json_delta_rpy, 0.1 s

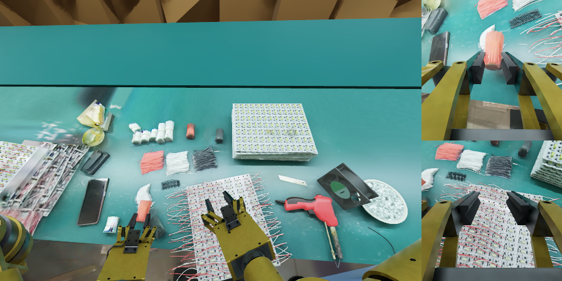R 414 -48 111, 60 30 -74, 44 -90 0, 44. L 356 188 60, 61 29 -73, 6 -94 -33, 26. Camera 296 -59 626, 53 7 -84, 6 -100 -4

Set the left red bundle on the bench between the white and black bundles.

{"right": {"grip": 0.51}, "left": {"position": {"x": -11.1, "y": 10.9, "z": -1.2}, "rotation": {"roll": 1.5, "pitch": -0.8, "yaw": -0.6}, "grip": 0.14}}
